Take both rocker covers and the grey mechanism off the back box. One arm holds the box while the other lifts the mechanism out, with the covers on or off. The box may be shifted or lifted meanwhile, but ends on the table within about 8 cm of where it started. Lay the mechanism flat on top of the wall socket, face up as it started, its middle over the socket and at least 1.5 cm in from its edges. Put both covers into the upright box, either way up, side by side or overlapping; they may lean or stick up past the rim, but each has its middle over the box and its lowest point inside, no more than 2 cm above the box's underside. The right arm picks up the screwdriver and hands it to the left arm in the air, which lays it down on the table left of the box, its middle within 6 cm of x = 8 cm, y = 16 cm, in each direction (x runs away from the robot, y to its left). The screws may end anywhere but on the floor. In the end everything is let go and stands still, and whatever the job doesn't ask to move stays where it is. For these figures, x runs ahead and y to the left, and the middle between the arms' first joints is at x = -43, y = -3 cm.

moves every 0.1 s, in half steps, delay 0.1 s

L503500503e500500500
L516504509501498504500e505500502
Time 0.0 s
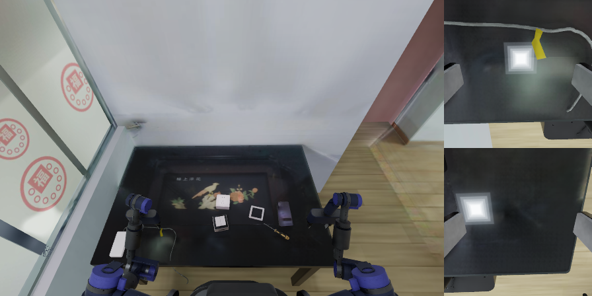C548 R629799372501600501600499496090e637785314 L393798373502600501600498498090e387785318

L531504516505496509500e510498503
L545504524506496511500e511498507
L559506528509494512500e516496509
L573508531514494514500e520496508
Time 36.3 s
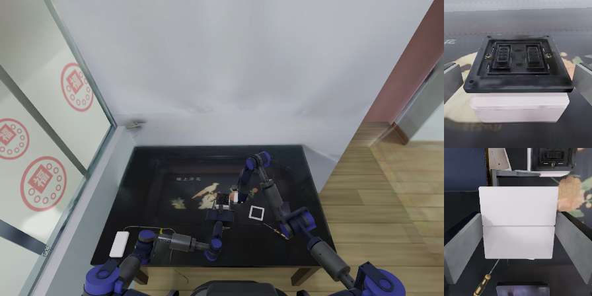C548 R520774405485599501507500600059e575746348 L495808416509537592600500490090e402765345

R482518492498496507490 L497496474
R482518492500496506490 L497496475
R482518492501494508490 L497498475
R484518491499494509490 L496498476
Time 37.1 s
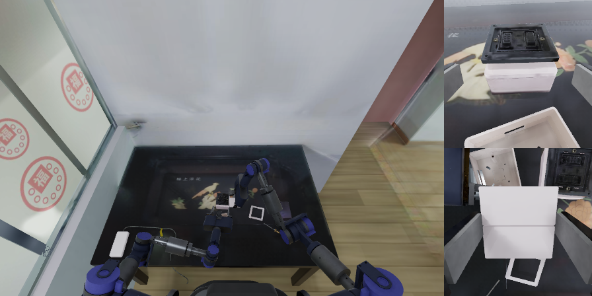C548 R513782401475597499499501600059e575753343 L491806405512542590599501487090e396766344

R483518489499494509490 L474496492486510503500
R481520490501494508490 L474498492489508504500
R482520492500494506490 L475498494489508504500
R484518491498494507490 L475498494487510505500
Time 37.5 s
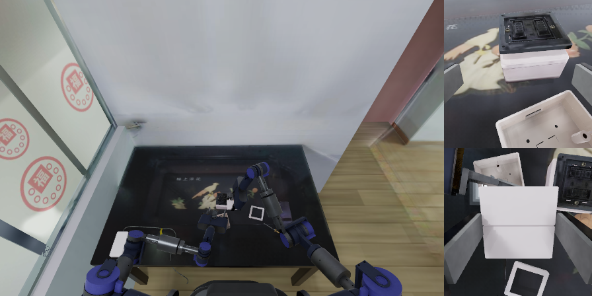C548 R509785399469595497494501600059e575756341 L486806403517551584598502479090e386763345

R484516491498496507490 L474496492488510502500
R482518492498496507490 L476496492488508502500
R481518490499494509490e514514497 L474498492487508505500
R484518491501494508490e516514496 L475498494489510504500e459492492
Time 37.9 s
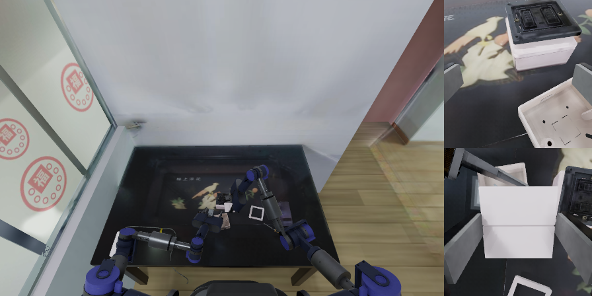C548 R504789396463593494490502599059e576759339 L481806401521560577596502472090e377759346

R485518493500494506490 L475496494488510502500e457496488
R484518491498496507490 L475498490486508503500
R483518489498496507490 L476498492487508505500
R481518490500494506490 L476498492489510504500
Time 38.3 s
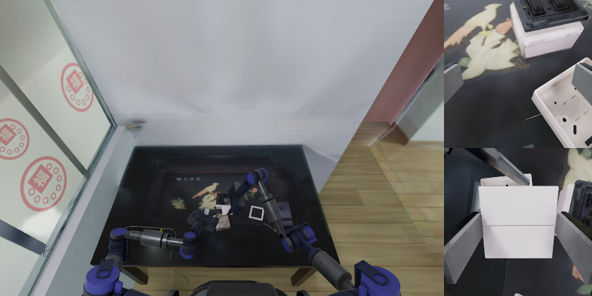C548 R502793395459591493486501599059e577761337 L476805400525567570594502465090e369757345

R482518492500494506490 L474496492488510502500e461486493
R484518491499494509490 L474494492486510503500e465488491
R484518491499496509490e514512497 L478490493487508505500
R484520491498496507490e515510499 L478488493489506504500
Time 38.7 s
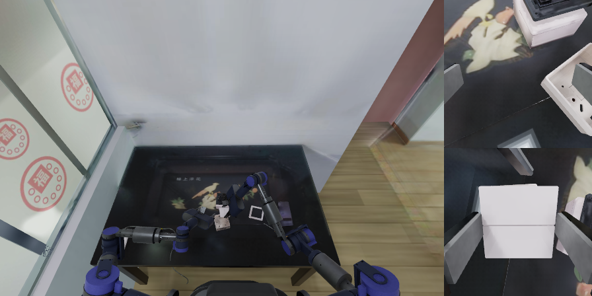C548 R497796393453588491482500598059e578764335 L471804397528575560591501458090e362752345

R487518492500494506490 L482482496489504504500
R487514492500496506490 L483478495488502507500
R490512495 L488480496491502505500e503500501
R492514496499496504490 L488480496491502505500e503506497
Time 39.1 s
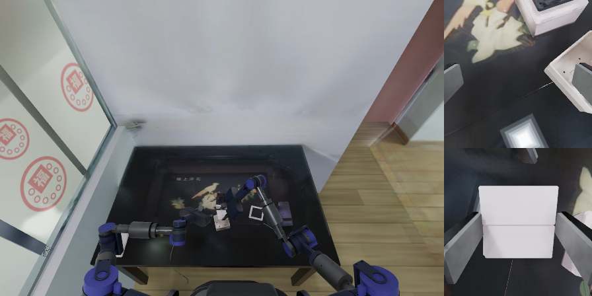C548 R495800392451586490479500598059e579765334 L467799397527580554589501455090e360748347

R492514495500496506490 L487480494489502504500
R492514496499496504490 L487478494489504504500
R495516498e513502506 L486478497489502506500
R496514499e515504505 L489480498491502505500e508498505
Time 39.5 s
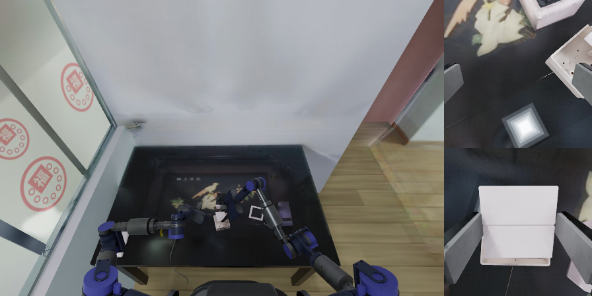C548 R493803390448584487476500597059e580767333 L465796395524585546588500453090e361747348

R498512501 L490480495493502505500e507504502
R497510499 L492486495492502503500
R497510499 L492486496492502503500
R499510498 L493486498493502505500
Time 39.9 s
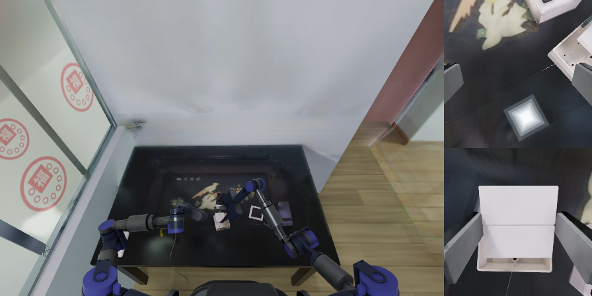C548 R492805391448585488476499597059e581767333 L462792394522589541588500452090e362746350

R500510500 L493488498495502504500e509506501
R500508500 L493488498494502502500e508512497
R500508500 L495492498
R500506500 L495492498496500501500
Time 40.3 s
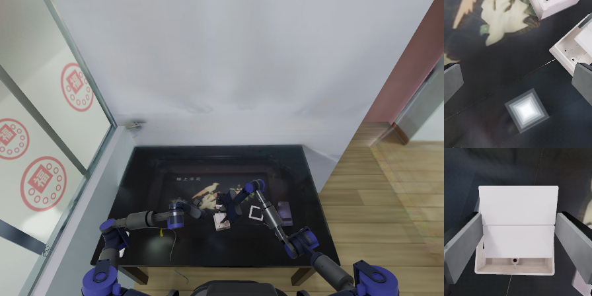C548 R492807390448585488476499597059e581768333 L461790394521590537587500451090e363745351

R500506500e511502507 L495492498497502503500
R500506500e513500508 L497492499497502503500
R501504502 L497494499e510512498
R501504502 L497494499498500501500e509516495
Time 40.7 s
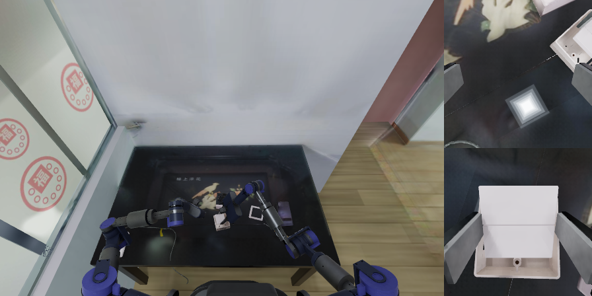C548 R492809390448585487476500597059e583768333 L460788394520592535587500450090e364745351

R500504500 L497496497496500501500
R500504500 L497496499
L497496499498502501500
R501502502 L497496499
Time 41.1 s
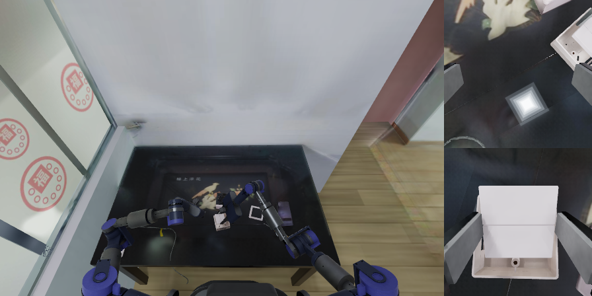C548 R492809390448585488476499597059e583768333 L459788393519592533587500450090e365746351

R500504500 L497496499498500501500e509512497
R500504500 L497496499e514516497
R500504500 L499496498496500501500
L497498499
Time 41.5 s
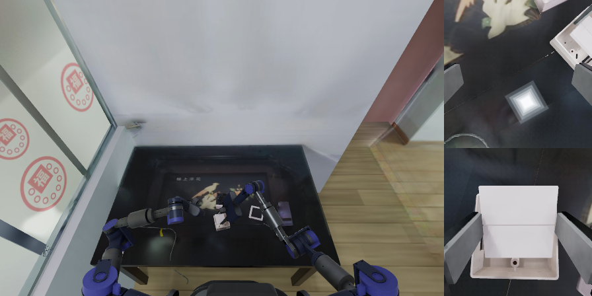C548 R492810390448585488476499597059e583768333 L458787393518593531587500450090e366747351

R501502502 L498496501
R500504500 L497496499498502501500
R500504500e511500507 L497496499e510510498
Re511500507 L497496499498500501500e512514498
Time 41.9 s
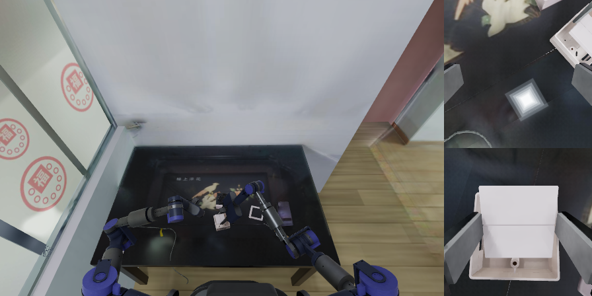C548 R492811390448584487476500597059e583768333 L458785393518594530586499449090e367747351

hold
hold
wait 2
R500500500500504500490
R500500500500506500490
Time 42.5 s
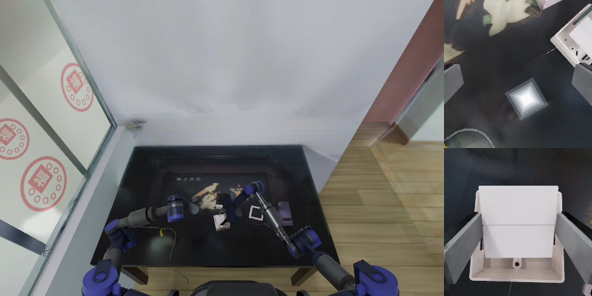C548 R492811390448585488477500597059e584769334 L458785393518594530586500450090e367748351

R500502500
R501506497
R500506500
R500506500
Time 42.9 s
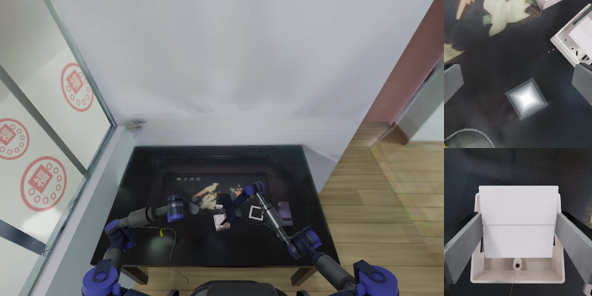C548 R492811390448584489478499597059e584769333 L458785393518594530586500450090e367748351

R502504499
R502504499
R500506500
R500506500
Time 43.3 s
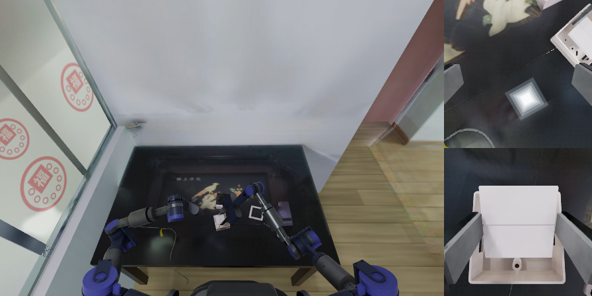C548 R492812390447584489478499597059e585769333 L458785393518594530586500450090e367748351

hold
R499502498
R499504498
R500506500e510502505
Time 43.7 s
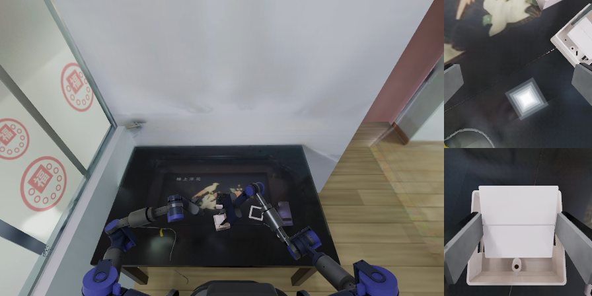C548 R492813390447584489478499598059e585770333 L458785393518594530586500450090e367748351

R500506500e510502505
R502508499
R500504500
R500504500
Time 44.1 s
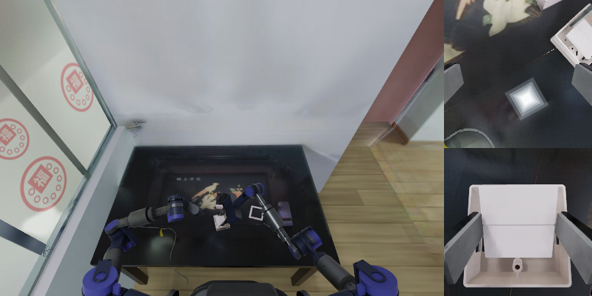C548 R492815390448585489478499598059e586770333 L458785393518594530586500450090e367748351

R500506500
R499504498
R502504499
R502506499
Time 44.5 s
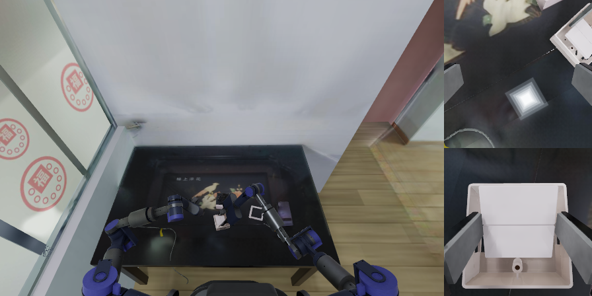C548 R492815390448585489478499598059e586770333 L458785393518594530586500450090e367748351

R499506498
R499506498
R500504500
R500504500
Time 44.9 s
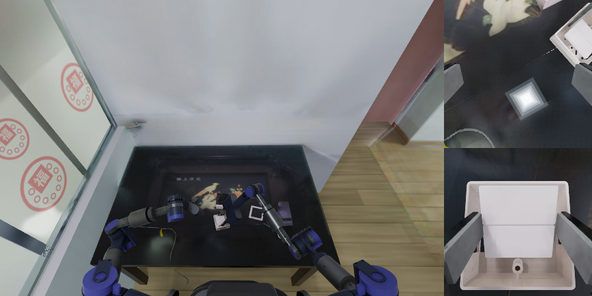C548 R492816390448585489478499598059e586770333 L458785393518594530586500450090e367748351

R500504500
R500504500
R499506498
R499506498
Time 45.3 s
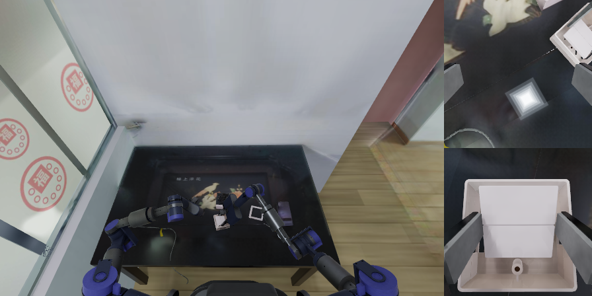C548 R492817390448585489478499598059e586770333 L458785393518594530586500450090e367748351

R500506500
R500504500
hold
Re508500504
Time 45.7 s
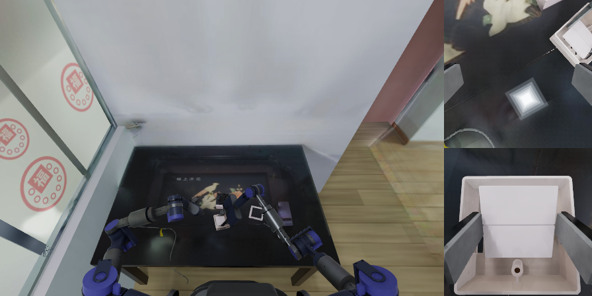C548 R492818391448585489478499598059e586770333 L458785393518594530586500450090e367748351

Re508500504
hold
hold
hold
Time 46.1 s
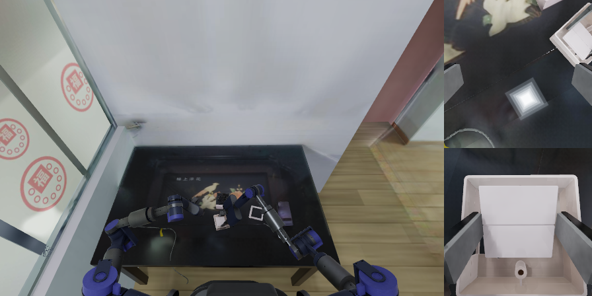C548 R492818390448585489478500598059e587771333 L458785393518594530586500450090e367748351

R500500500498500501514
hold
R500500500500500500496
hold
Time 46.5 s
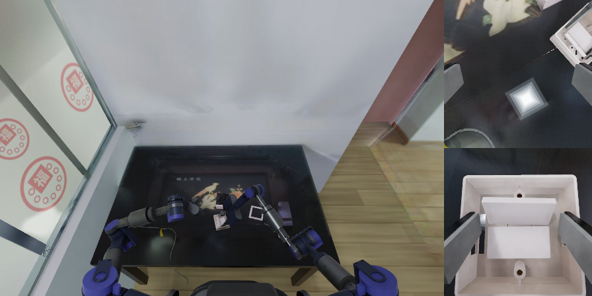C548 R492818390448584488478500598063e587770333 L458785393518594530586500450090e367748351

hold
hold
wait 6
R500484500
R500470500
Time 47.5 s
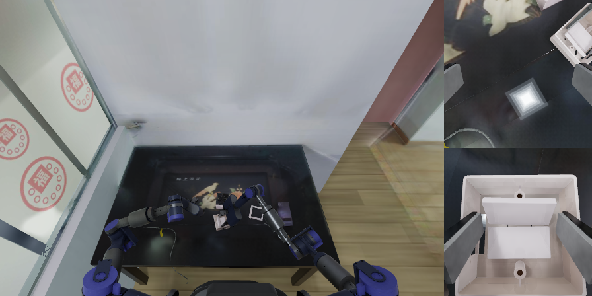C548 R492817390448584488478500598060e587770333 L458785393518594530586500450090e367748351

R501462497
R502460495
R509446484
R515430476
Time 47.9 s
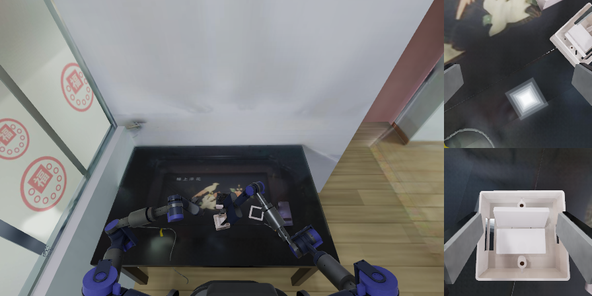C548 R493807388448585488478500598060e587769334 L458785393518594530586500450090e367748351

R513440478
R509452484
R505474492
R501494497
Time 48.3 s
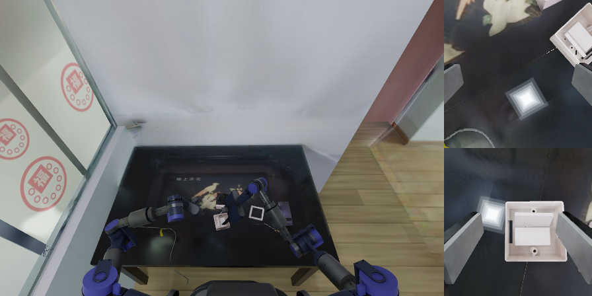C548 R495797385448584489478499598060e588769335 L458785393518594530586500450090e367748351

hold
hold
R514504503500504500500e510506498
R548514510497514497500e533520492
R595526515492526495500e565534485
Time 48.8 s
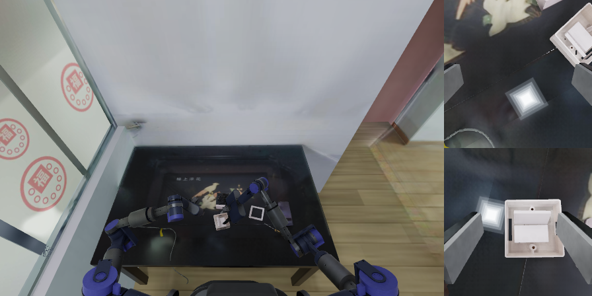C548 R500798386448585490483501599060e593772334 L458785393518594530586500450090e367748351

R638536516491538493500e599546473
R673544507491546488500e624552459
R695548491492548484500e638548448
R706544474493550481500e648538438
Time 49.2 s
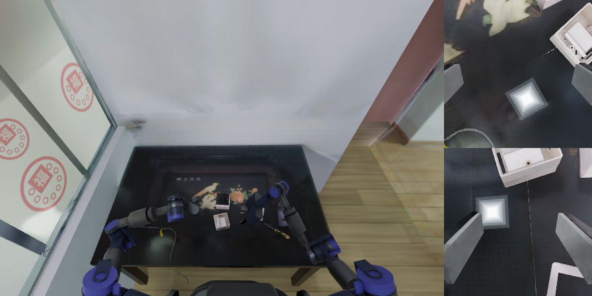C548 R534806387453588501517508598060e616780326 L458785393518594530586500450090e367748351

R705536455496548478500e651526428
R691526441498542477500e644512427
R670516436499536479500e630498429
R639508439499528481500e608490440
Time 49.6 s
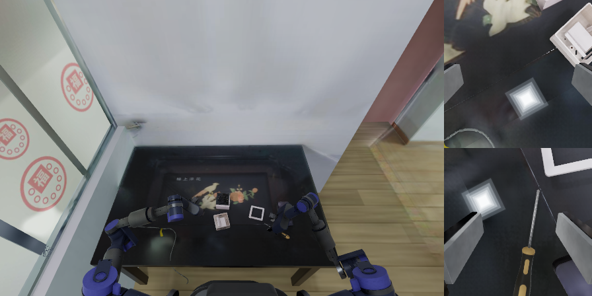C548 R575811376470595512550505587060e644784313 L458785393518594530586500450090e367748351

R600504449501520485500e581486454
R556502467500512489500e547490472
R521502488e516496490
R506500498
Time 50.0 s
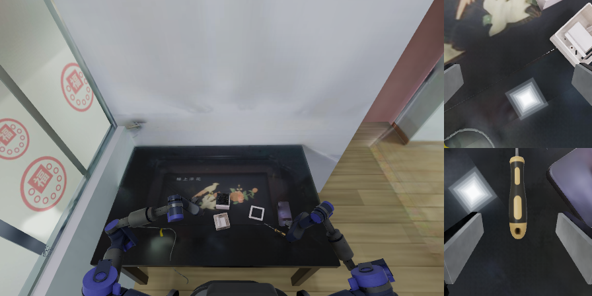C548 R589812369479597515559500581060e657782305 L458785393518594530586500450090e367748351

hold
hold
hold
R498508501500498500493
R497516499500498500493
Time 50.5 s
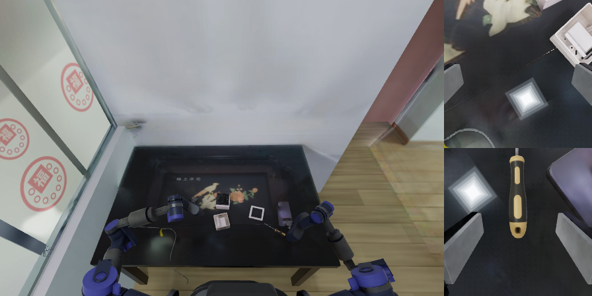C548 R589812369479597515558500582056e657782305 L458785393518594530586500450090e367748351

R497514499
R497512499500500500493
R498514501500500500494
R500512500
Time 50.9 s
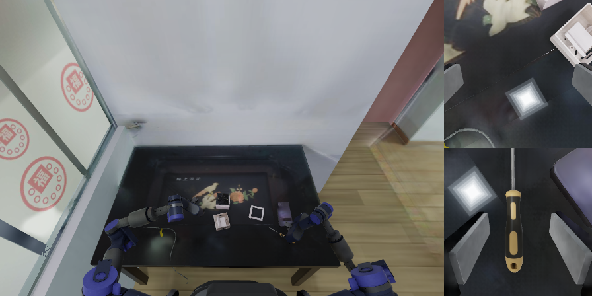C548 R589815369479597515558500582049e657783304 L458785393518594530586500450090e367748351

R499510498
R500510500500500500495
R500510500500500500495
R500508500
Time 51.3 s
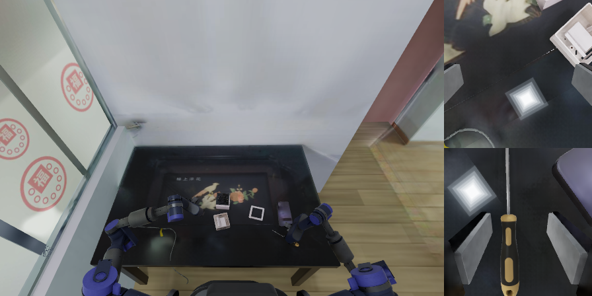C548 R589817369479597515558500582045e658783302 L458785393518594530586500450090e367748351

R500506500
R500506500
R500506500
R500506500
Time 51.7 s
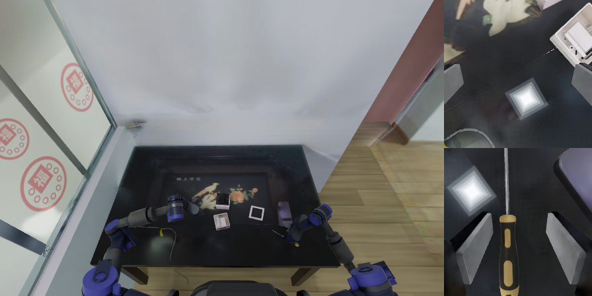C548 R589818369479597515558500582044e658783302 L458785393518594530586500450090e367748351

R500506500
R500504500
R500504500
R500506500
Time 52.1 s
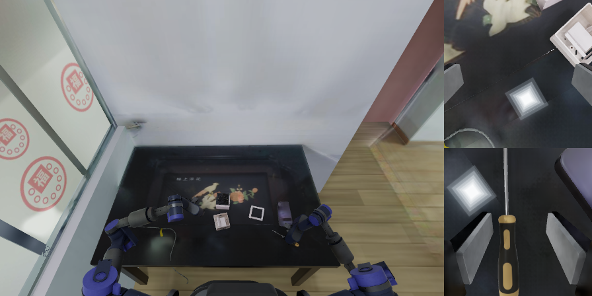C548 R589819369479597515558500582044e658783301 L458785393518594530586500450090e367748351

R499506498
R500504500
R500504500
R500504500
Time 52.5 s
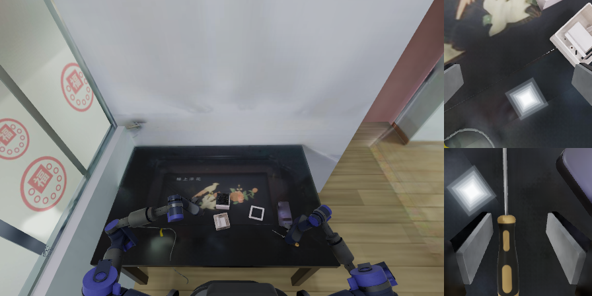C548 R589820369479597515558500582044e658783301 L458785393518594530586500450090e367748351

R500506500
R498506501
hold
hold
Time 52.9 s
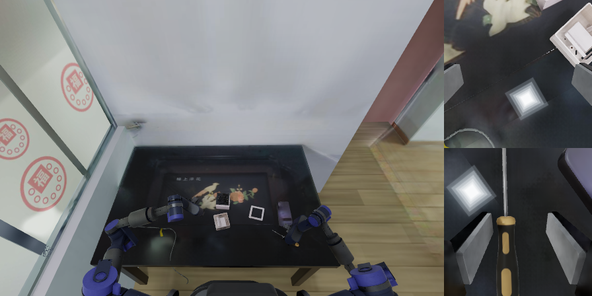C548 R589821369479597515558500582044e658784300 L458785393518594530586500450090e367748351

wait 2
R507498491
R513496483499498498500
R515498482497498497500
R515498484497498497500
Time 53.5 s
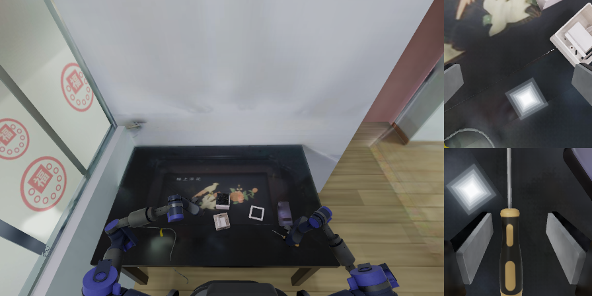C548 R590821366480597514557500582044e660783299 L458785393518594530586500450090e367748351

R509498490
R509500490
R510500488499500496500
R511500490
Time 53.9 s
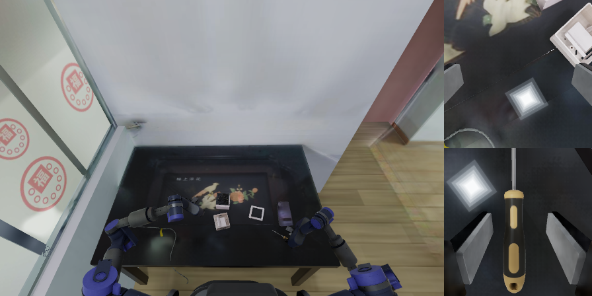C548 R593821363481597512557501582044e661783298 L458785393518594530586500450090e367748351

R510498492
R511500490499500498500
R509502490
R508500493
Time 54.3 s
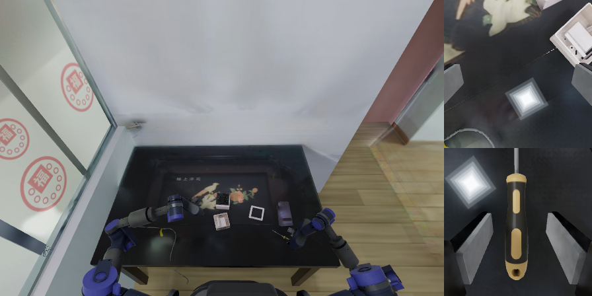C548 R595821362483598512556500583044e663782297 L458785393518594530586500450090e367748351

R508500493497500499500
R507502495
R507502495
R507500495
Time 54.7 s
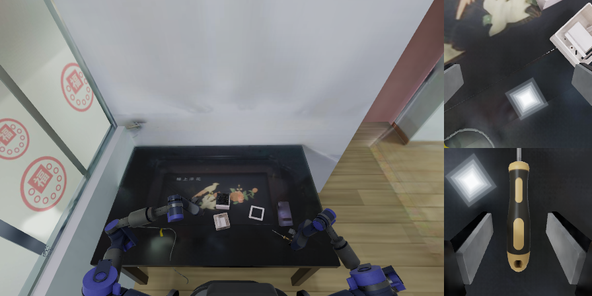C548 R596821360483598511556500583044e664782296 L458785393518594530586500450090e367748351

R505500496
R505502496499500498500
R503502497
R504500499
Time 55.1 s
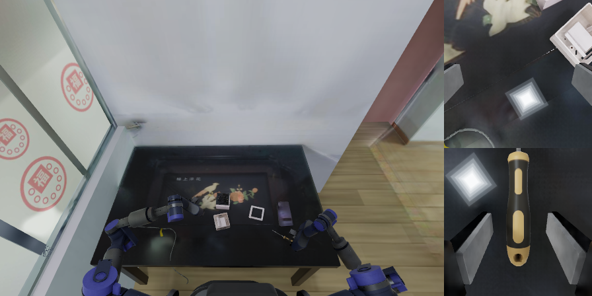C548 R597821360484598511556500583044e665782295 L458785393518594530586500450090e367748351

R505500496
R503500497
R503500497
R505500496499500498500
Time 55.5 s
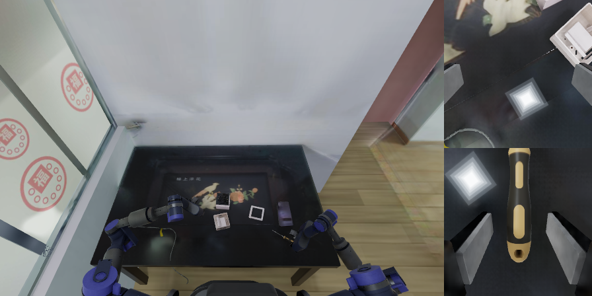C548 R598821359484598511556500583044e665781295 L458785393518594530586500450090e367748351

R505502496
hold
R504500499
R506500498
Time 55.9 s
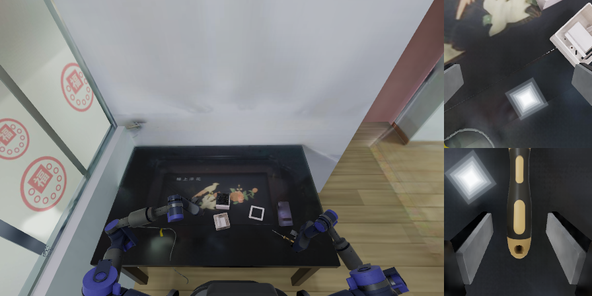C548 R599822358485598510556500583044e666781294 L458785393518594530586500450090e367748351

R505502496
hold
hold
hold
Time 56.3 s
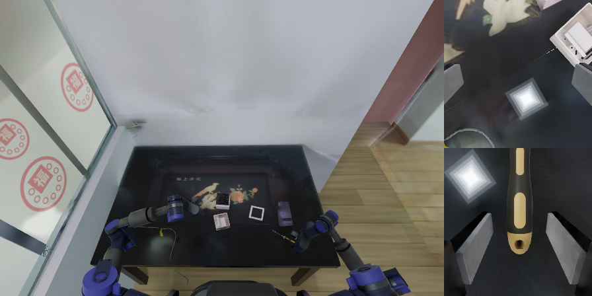C548 R600822358485598510556500583044e666781294 L458785393518594530586500450090e367748351

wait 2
R500500500499500498460
R500500500499500498460
R498498501500500500475
R500500500500500500479
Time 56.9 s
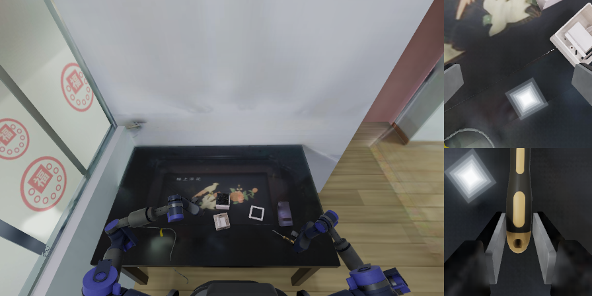C548 R600822358485598510556500583022e666781294 L458785393518594530586500450090e367748351

R500500500500500500479
R500500500500500500479
R500486500
R500472500
R501460502
R500450500
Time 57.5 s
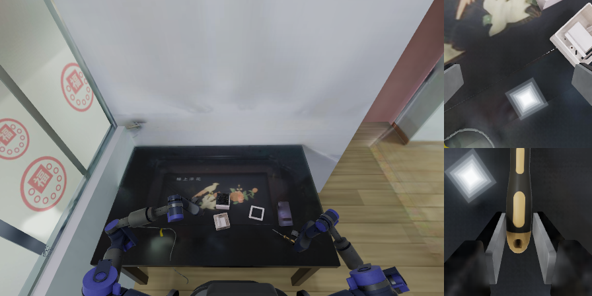C548 R600817357485598510556500583021e666781297 L458785393518594530586500450090e367748351

R499456503
R499466503
R500482500
R500496500
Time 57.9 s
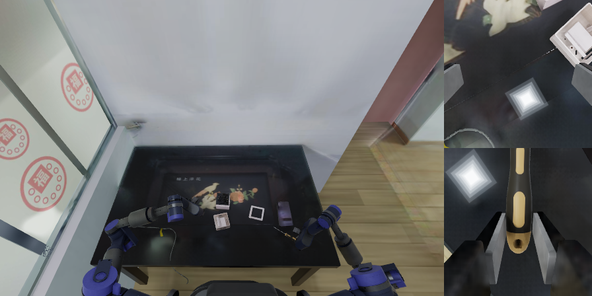C548 R600809358485598510556500583021e664780301 L458785393518594530586500450090e367748351

hold
hold
R476500509499494503490e478508516
R412502532498478507490e422522550
R334496554498458513490e361528585
